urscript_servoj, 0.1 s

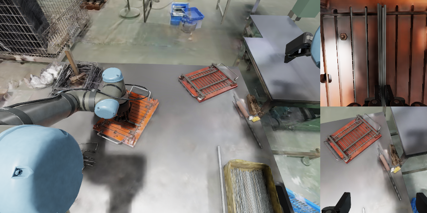R joints -88 -83 -86 -75 85 11, 544 -421 485, 47 -9 -88, -19 -98 0, 88. L joints -89 -119 -100 -53 89 -68, 609 159 34, 0 0 -100, 94 -35 -1, 9. Camera 159 -50 768, 60 4 -80, 6 -100 0
servoj([-1.5411, -1.4436, -1.4925, -1.3113, 1.4901, 0.1900]) # right
rq_move(0) # right
servoj([-1.5471, -2.0745, -1.7395, -0.9270, 1.5590, -1.1883]) # left
rq_move(228) # left

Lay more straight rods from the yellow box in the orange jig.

servoj([-1.5487, -2.0780, -1.7383, -0.9210, 1.5589, -1.1898]) # left
rq_move(254) # left
